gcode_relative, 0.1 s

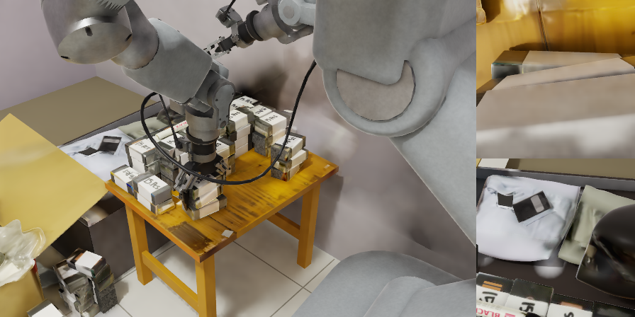R 542 -196 256, 81 14 -57, 16 -99 -2, 100. L 361 9 20, 5 0 -100, -13 -99 -1, 89. Camera -244 595 679, 54 -64 -55, -76 -65 0

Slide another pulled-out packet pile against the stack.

T2 G91 G1 X1.1 Y-1.9 Z-0.1 A0.0 B-0.1 C1.0 S84.0
